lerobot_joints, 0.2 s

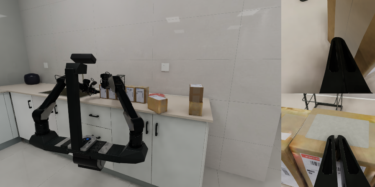R joints 46 144 -121 -13 -42 8, 531 32 149, 99 6 -13, 6 -100 -4, 0. L joints -4 136 -92 -24 -35 15, 589 191 52, 70 -64 -31, -68 -74 -1, 0. Camera -737 -523 371, 95 20 -22, 21 -98 0
{"right_j1.pos": 45.7, "right_j2.pos": 144.0, "right_j3.pos": -121.3, "right_j4.pos": -12.7, "right_j5.pos": -42.1, "right_j6.pos": 8.2, "right_grip.pos": 0, "left_j1.pos": -3.9, "left_j2.pos": 135.6, "left_j3.pos": -91.5, "left_j4.pos": -24.1, "left_j5.pos": -35.1, "left_j6.pos": 14.6, "left_grip.pos": 0}

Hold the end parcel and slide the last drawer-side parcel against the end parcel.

{"right_j1.pos": 45.5, "right_j2.pos": 144.6, "right_j3.pos": -121.4, "right_j4.pos": -11.3, "right_j5.pos": -42.0, "right_j6.pos": 8.4, "right_grip.pos": 0, "left_j1.pos": -4.7, "left_j2.pos": 135.4, "left_j3.pos": -90.7, "left_j4.pos": -25.3, "left_j5.pos": -34.3, "left_j6.pos": 14.4, "left_grip.pos": 0}
